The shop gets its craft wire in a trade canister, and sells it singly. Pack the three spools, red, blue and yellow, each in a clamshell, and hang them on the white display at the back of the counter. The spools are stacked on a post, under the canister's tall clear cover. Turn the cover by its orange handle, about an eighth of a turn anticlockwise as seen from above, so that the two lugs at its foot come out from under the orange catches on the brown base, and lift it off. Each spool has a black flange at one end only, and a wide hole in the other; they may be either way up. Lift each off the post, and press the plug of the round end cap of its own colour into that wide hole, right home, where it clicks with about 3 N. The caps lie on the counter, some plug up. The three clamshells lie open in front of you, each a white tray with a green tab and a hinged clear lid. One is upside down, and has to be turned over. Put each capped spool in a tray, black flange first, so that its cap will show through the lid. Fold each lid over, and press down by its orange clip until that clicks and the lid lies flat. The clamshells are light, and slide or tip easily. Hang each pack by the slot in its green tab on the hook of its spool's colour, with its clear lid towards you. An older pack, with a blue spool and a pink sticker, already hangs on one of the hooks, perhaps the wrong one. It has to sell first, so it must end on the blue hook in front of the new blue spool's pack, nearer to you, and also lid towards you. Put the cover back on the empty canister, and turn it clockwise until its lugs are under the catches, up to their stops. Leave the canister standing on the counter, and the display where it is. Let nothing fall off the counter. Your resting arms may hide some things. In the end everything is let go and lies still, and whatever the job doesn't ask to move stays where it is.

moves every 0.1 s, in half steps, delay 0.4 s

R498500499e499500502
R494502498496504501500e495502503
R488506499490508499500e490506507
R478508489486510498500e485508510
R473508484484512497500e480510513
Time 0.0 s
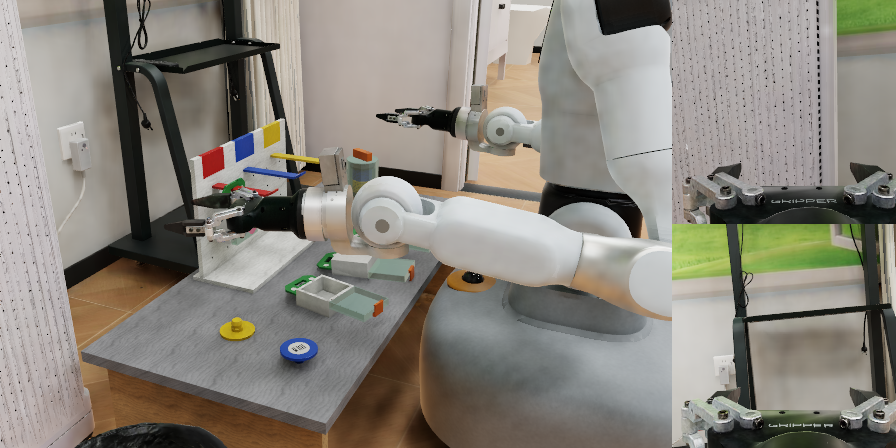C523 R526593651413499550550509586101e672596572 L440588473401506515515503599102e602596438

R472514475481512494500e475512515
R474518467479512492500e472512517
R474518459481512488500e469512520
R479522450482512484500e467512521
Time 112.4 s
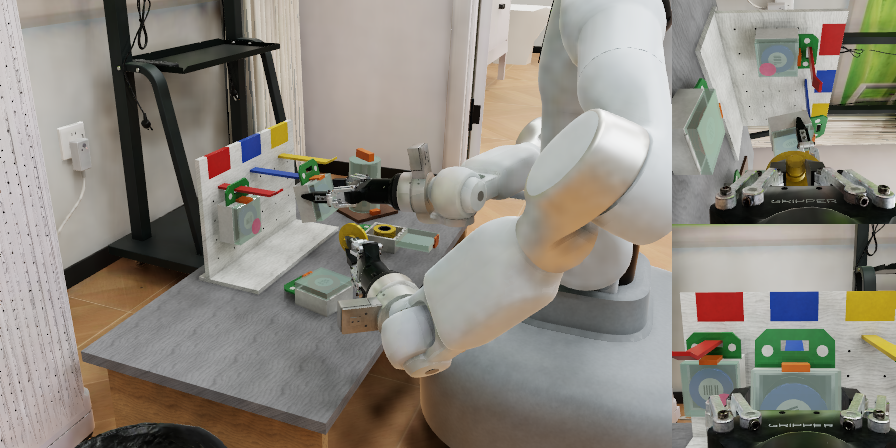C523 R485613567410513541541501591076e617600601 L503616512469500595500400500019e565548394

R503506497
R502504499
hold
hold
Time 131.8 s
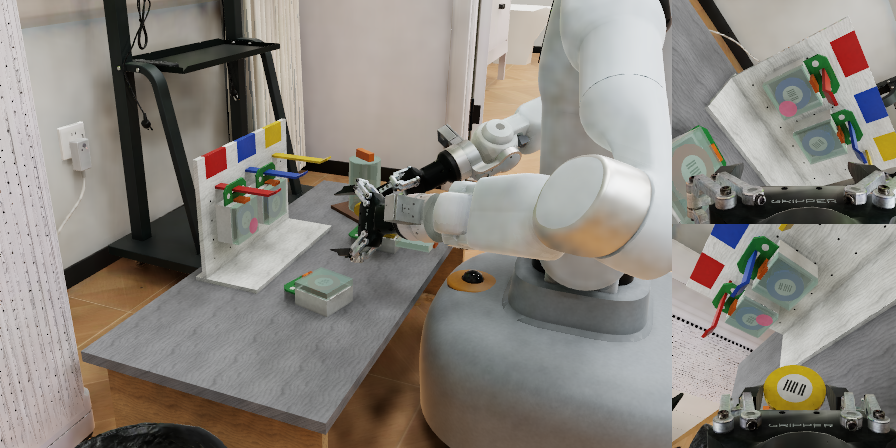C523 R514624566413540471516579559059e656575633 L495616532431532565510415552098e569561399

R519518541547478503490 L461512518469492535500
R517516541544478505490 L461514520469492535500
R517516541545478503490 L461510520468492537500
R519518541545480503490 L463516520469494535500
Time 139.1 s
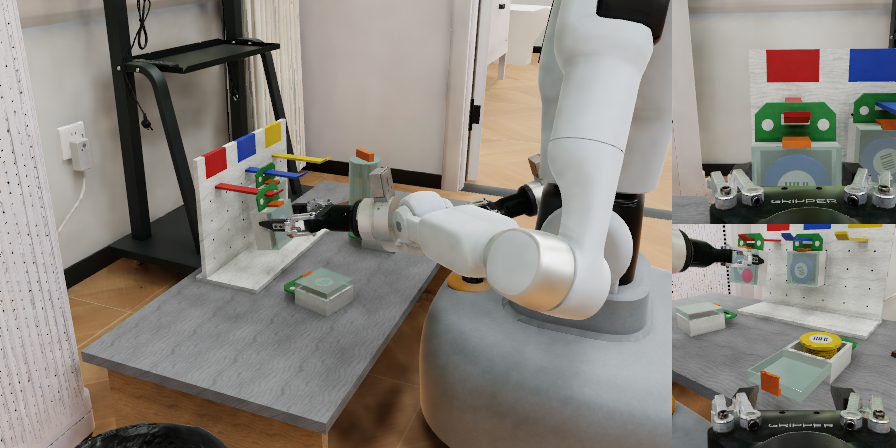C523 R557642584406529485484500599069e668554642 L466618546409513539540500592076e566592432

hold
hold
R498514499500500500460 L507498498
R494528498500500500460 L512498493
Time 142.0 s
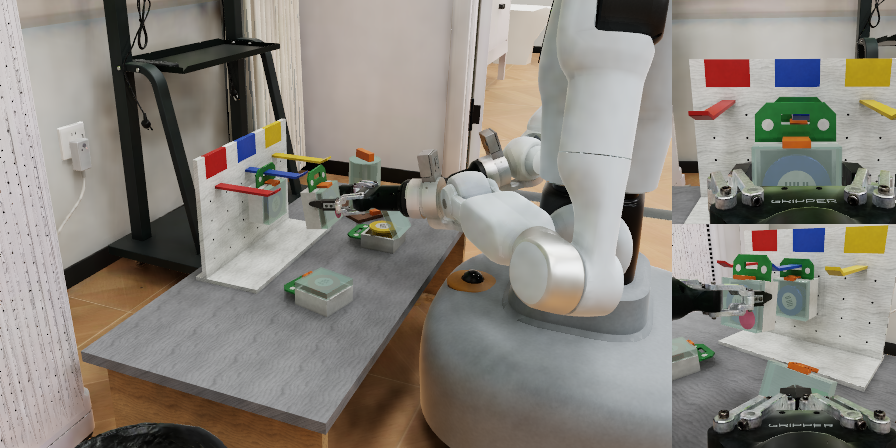C523 R528630587406530484483500599000e662558643 L489615565409513539540500592076e577600446

R482518511 L493502504
R492526506
R495526503
R498516501 Le485496495
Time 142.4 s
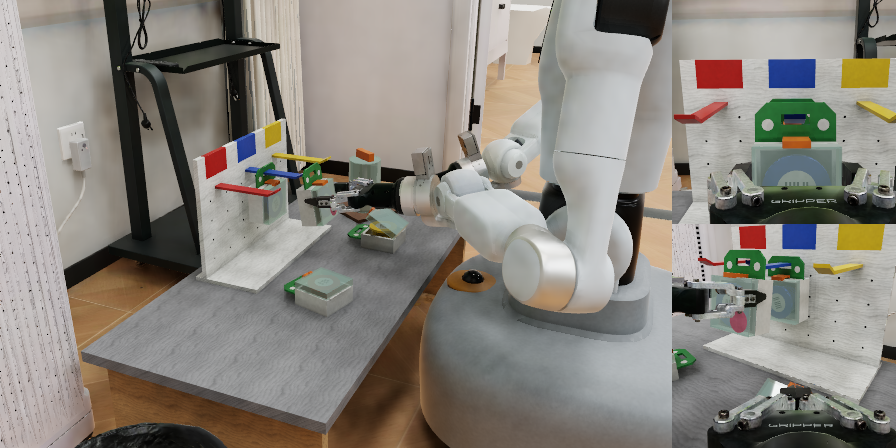C523 R519632591406529484484500599000e659564640 L486615568409513539540500592076e575601449

R498512501 Le483496495
R498512499
R498514499
R498514499
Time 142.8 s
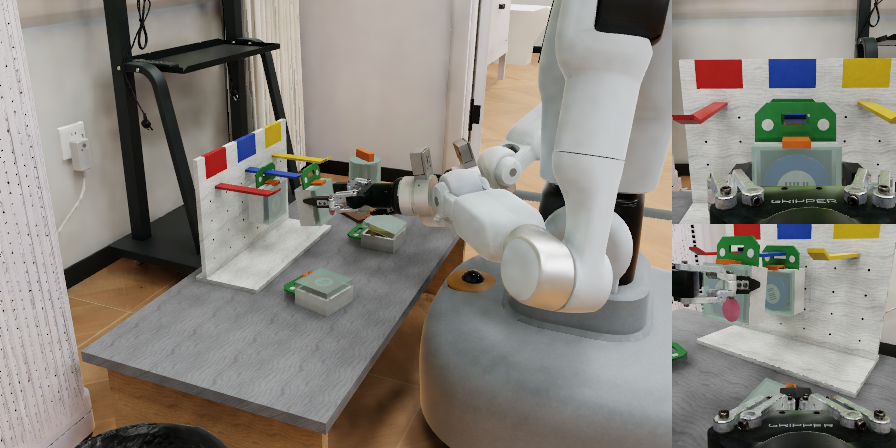C523 R517636592406529485484500599000e657567639 L486615568409513539539500592076e575601449

R498514499
R500514500
R500510500
R500504500
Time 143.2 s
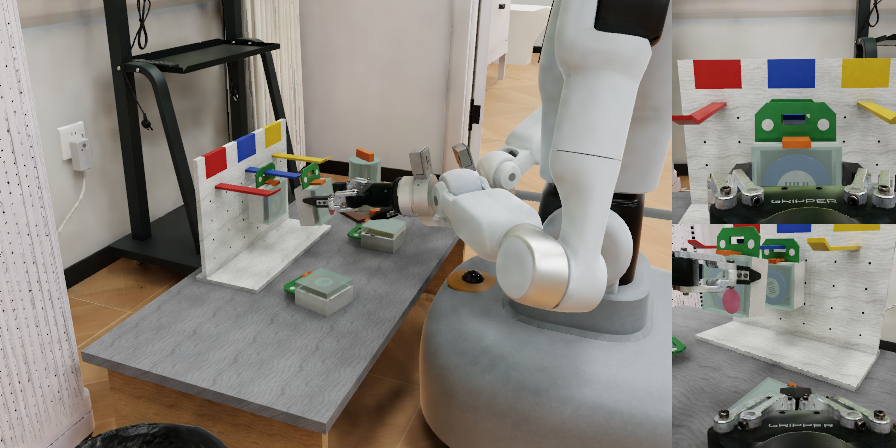C523 R517639592406529485484500599000e657569638 L486615569409513539540500592076e573600449

R500504500
R500504500
R502504501
R502504501
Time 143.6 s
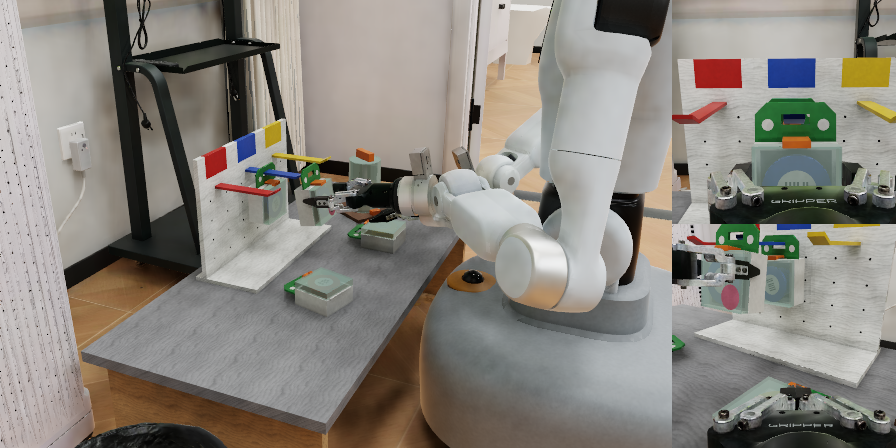C523 R517640592405529485484500599000e657570637 L486615569409513539540500592076e573600449

R502504501
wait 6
R505482497501500498540 L496500501
R509466497501500498540 L491500503
R505464497499502502540 L493498504
R499460496497506495540 L493498504
R499460496496508486540 L493500504
R496448493497508489540 L493500504
R492458493499504498531 L495498503
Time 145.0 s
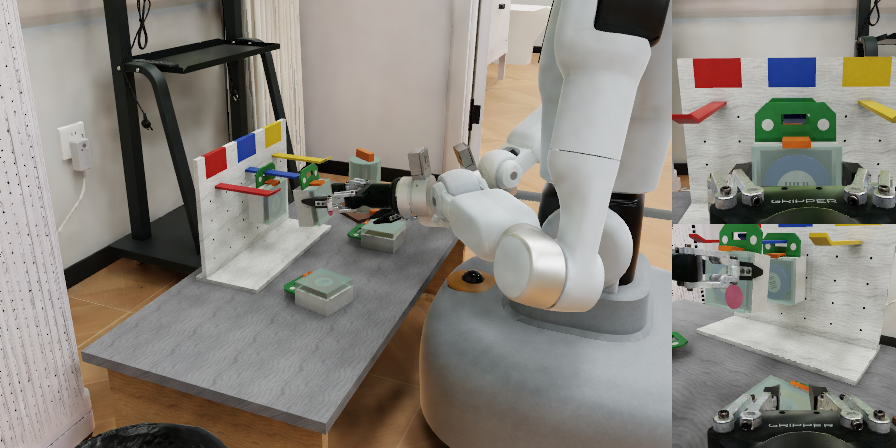C523 R519639592406531485484500599033e657567639 L485615569409513539540500592076e572600449

R492470493497508491518 L494498507e485498502
R496482499496514478508 L491498508e482498503
R490468493495514476500 L493496504
R488468492494514477500
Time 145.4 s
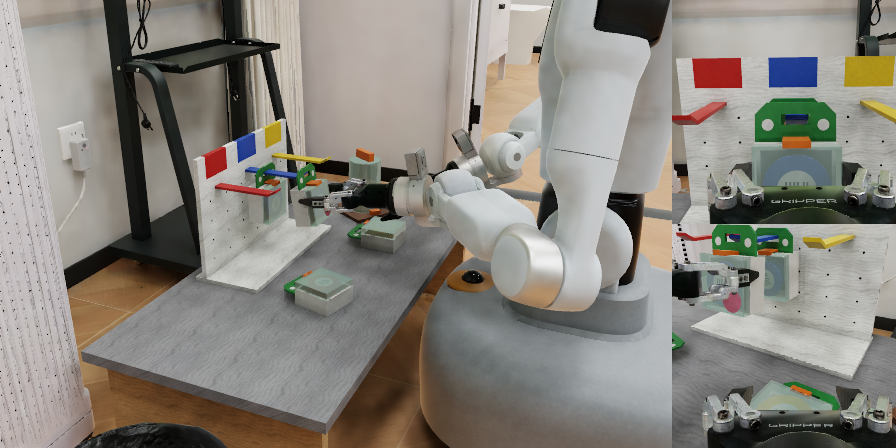C523 R520635591409541489489502599084e658564641 L483616569409513539540501592076e571600450

R485468494494516477500
R488474492495516476500
R484470491494516477500
R485472494494516477500
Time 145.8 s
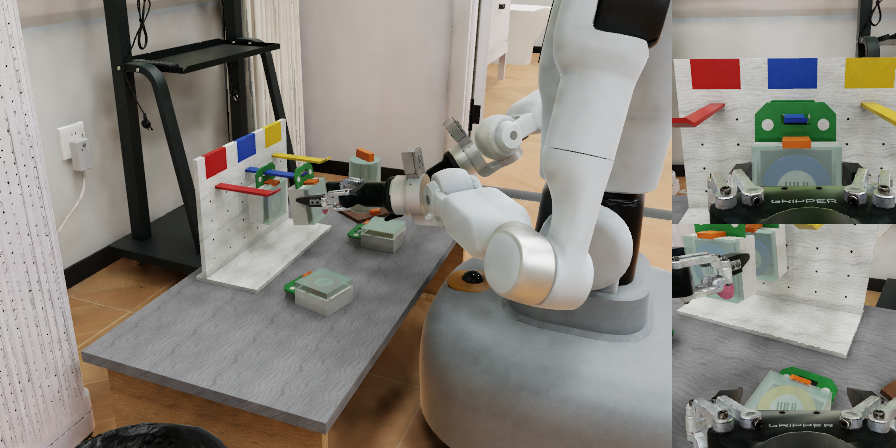C523 R522636592419558496499506600097e656565641 L482615570409513539540500592076e569600450

R485472495496516478500e433528495
R482474497496516478500e421518500
R485478495497514476500
R486482498497514476500 Le488496497
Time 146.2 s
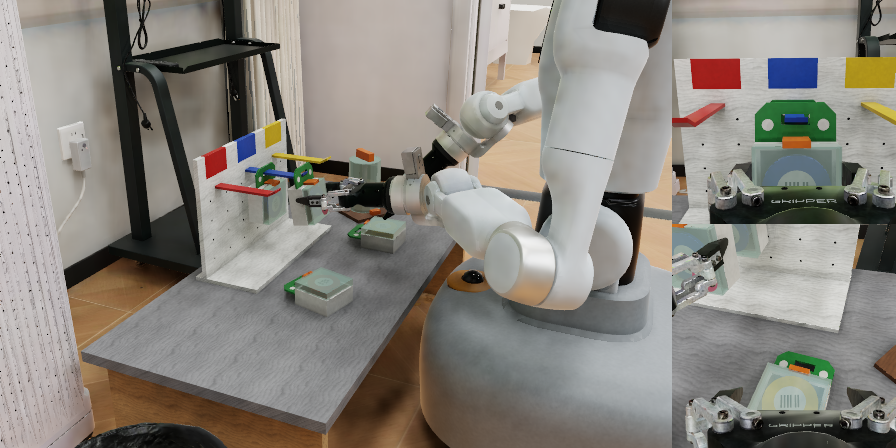C523 R524636591434575503513508599097e649572638 L482615570409513539540500592076e569600450

R484480499497516476500e413502499 Le487496496
R485482500497518476500e407486510
R486484504499516477500
R489488501499514477500
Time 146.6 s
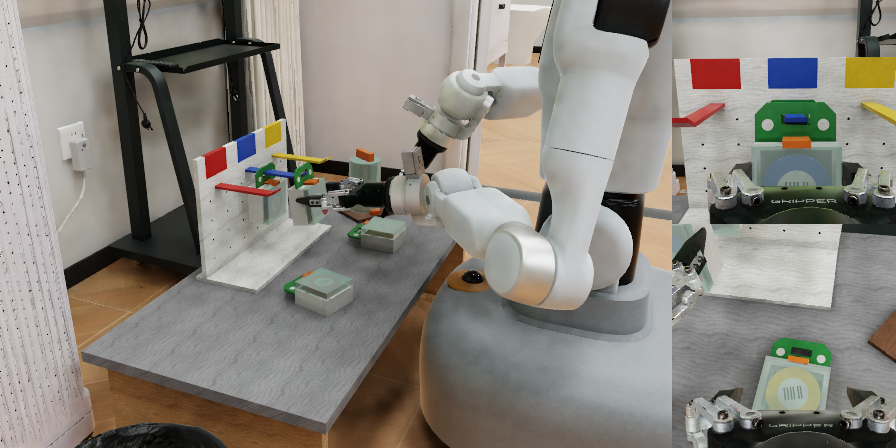C523 R525635590453588506525506597097e635577636 L482615570409513539540500592076e569600450

R488488505499512481500
R487486515503510484500
R493490510503508490500e455446520
R489490509e478472510
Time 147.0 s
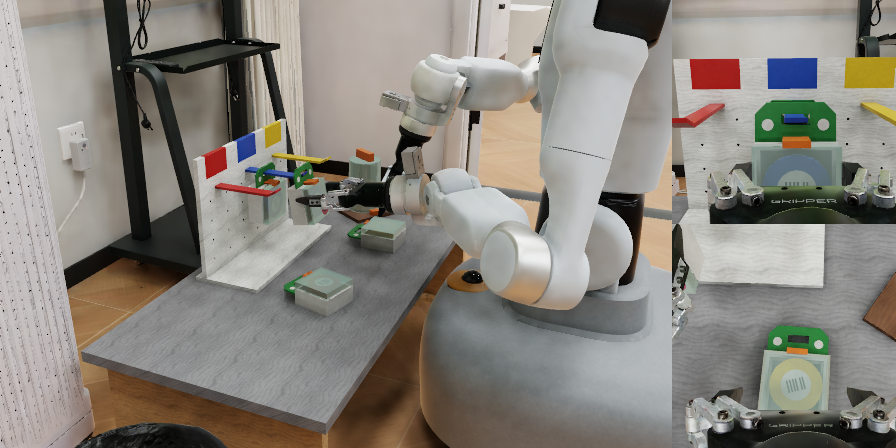C523 R525634588473596506536504593097e618574638 L482615570409513539540500592076e568599450

R494494500
R494494498
R495494496
R495494496
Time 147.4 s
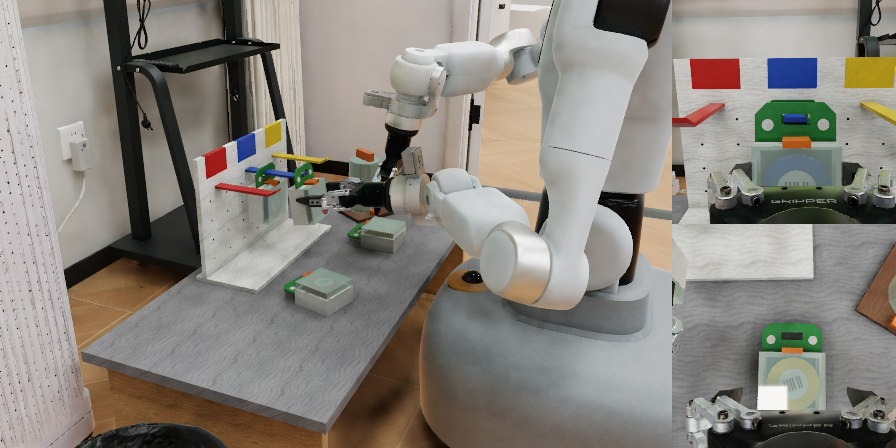C523 R524633590483598508542500591097e605561644 L482615570409513539540500592076e568599450

R497494497
R498496499
R498496499
hold
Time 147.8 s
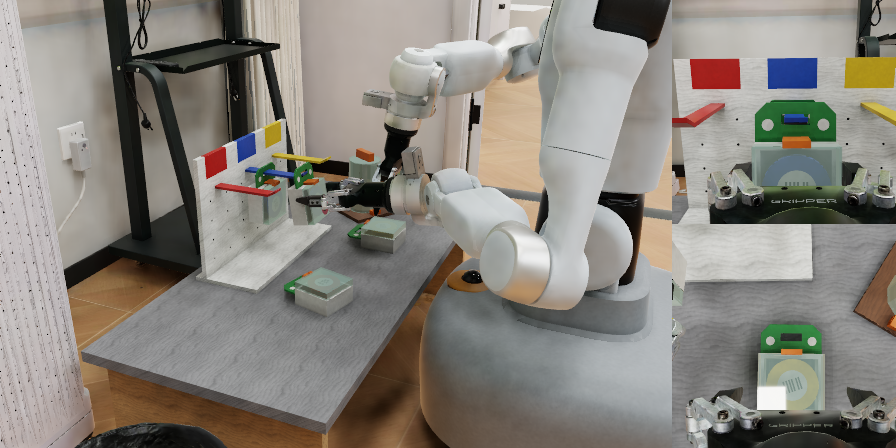C523 R524633590483598509542499591097e605561644 L482615570409513539540500592076e568599450

hold
hold
hold
R498518501 L497504503
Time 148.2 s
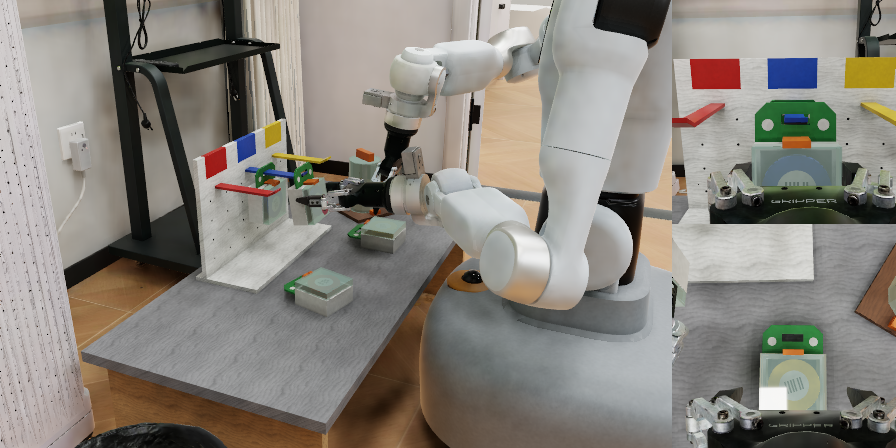C523 R524633590483598508542500591097e604561644 L482615570409513539540500592076e568599450

R495536503 L493508504
R498556501e493490504 L490510505
R499560502e488482507 L490508507
R499540510 L492504506
R500532506 L488504505
R497532503e488484505 L486506506
R502526501e485476508 L488504505
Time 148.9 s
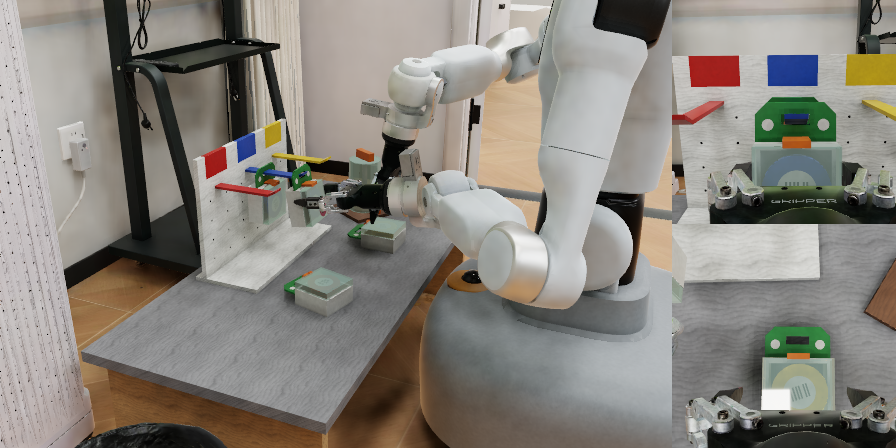C523 R522640589482598508542501591097e604560644 L481617570409513539540500592076e567599451

R500520506 L488502507501500504490
R498520506 L487502509504502507490
R501522504 L487504509502502507490
R501518502e491486503 L490506505501500504490
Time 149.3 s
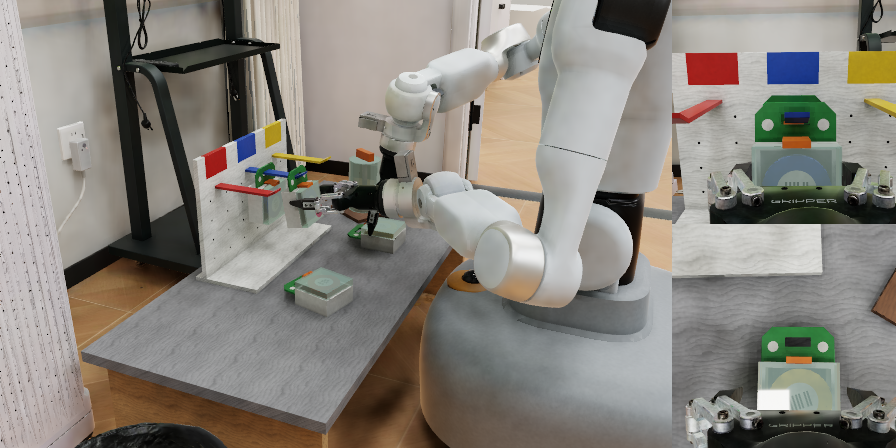C523 R522646590482598508542500591097e602558644 L479617571409513539540500592076e566599452

R502512499e488480505 L490502507504500507490
R501504502 L489500509505500512490e482498511
R504504501 L487504509503500511490e480496513
R502504501 L491504508502502507490
